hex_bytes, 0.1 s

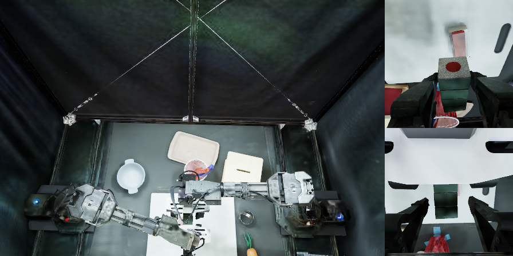R 5 1075 162, -3 98 -20, -100 -3 2, 63. L 9 1090 119, -1 98 21, -100 -2 0, 37. Camera 1225, 2 90 44, 100 -2 0

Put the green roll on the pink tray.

8008008007F97FF80018D800800800800800800836
